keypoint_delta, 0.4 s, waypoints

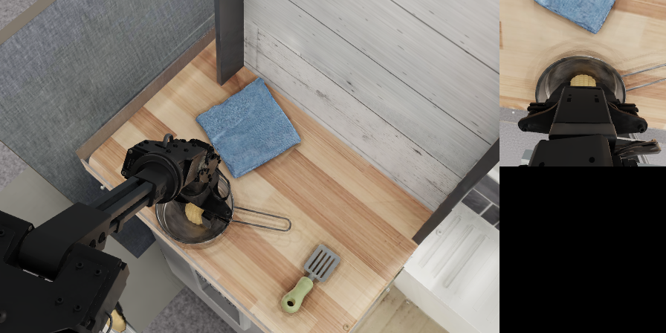R -65 743 248, -1 100 0, 85 0 -53, 33. Camera 761, 0 93 38, 100 0 0

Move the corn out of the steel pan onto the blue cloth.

R501499500507500495494500501
